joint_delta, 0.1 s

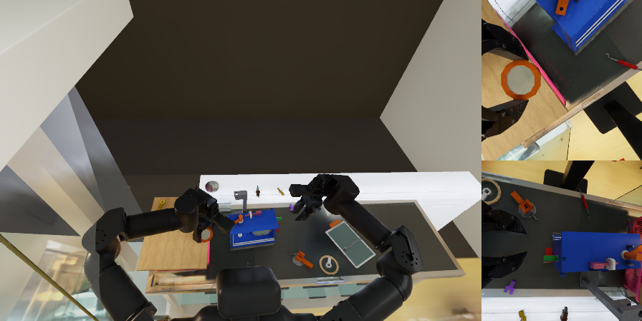R joints -97 -64 87 -99 -19 27 87, 472 -273 210, -4 28 -96, 99 14 0, 30. L joints -111 46 -103 -121 10 38 -89, 398 150 191, -4 10 -99, -80 59 10, 69. Camera -85 24 1179, 68 -4 -73, -3 -100 2

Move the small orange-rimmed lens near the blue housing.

R500500500500500500500501 L526455500418501552540459
